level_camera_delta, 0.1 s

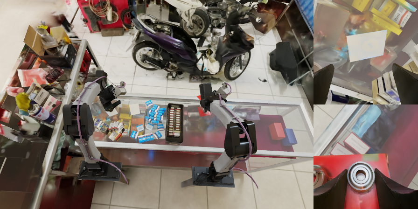R 369 893 478, 66 62 42, 56 -5 -82, 39. L -284 920 492, 23 97 12, 45 1 -89, 87. Camera 1003, 1 88 47, 100 -1 0

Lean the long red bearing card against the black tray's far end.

R463512519488480510461 L500500500
